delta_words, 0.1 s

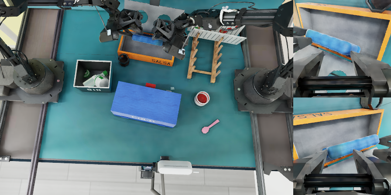R 61 746 449, -50 86 9, -84 -51 18, 49. L -37 734 477, 54 83 -11, -82 55 15, 50. Camera 836, 1 96 26, 100 -1 0

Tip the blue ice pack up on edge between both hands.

R left 5 up 26 away 23 tipaway 2 tipleft 2 close 1 L right 14 up 10 away 12 cw 1 tipright 1 close 1
